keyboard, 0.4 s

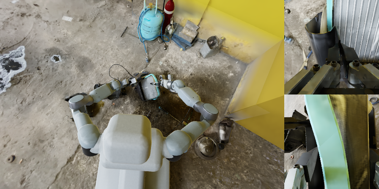R 117 1283 557, -64 68 36, 77 49 41, 60. L -12 1301 589, 72 56 41, 31 26 -91, 5. Camera 1502, 1 95 32, 100 -1 0

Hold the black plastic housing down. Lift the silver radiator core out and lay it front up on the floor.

R> d1 w1 x60 L> r1 w1 x5
